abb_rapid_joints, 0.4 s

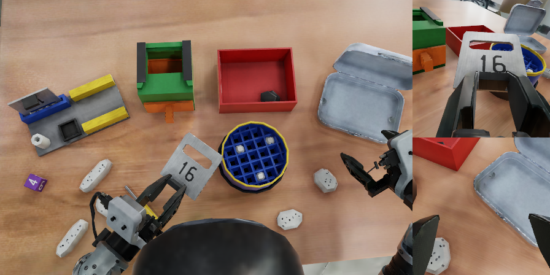R joints -7 -21 -42 -30 -15 51 82, 239 -270 92, 72 34 -60, 42 -91 -2, 82. L joints 29 57 -17 -48 -37 -8 -2, 182 65 123, 74 -66 -14, -63 -75 19, 26. Camera 113 16 689, 25 -1 -97, -4 -100 0
T_ROB_R: MoveAbsJ [-6.8,-21.3,-41.8,-29.7,-15.1,50.5,82.0], vmax, fine, tool0;
T_ROB_R: g_MoveTo 81.6;
T_ROB_L: MoveAbsJ [28.7,57.0,-17.1,-48.0,-37.1,-8.1,-2.0], vmax, fine, tool0;
T_ROB_L: g_MoveTo 26.0;

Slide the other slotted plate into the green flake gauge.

T_ROB_R: g_MoveTo 81.8;
T_ROB_L: MoveAbsJ [20.6,51.1,-20.4,-51.4,-39.7,0.8,10.0], vmax, fine, tool0;
T_ROB_L: g_MoveTo 0.0;
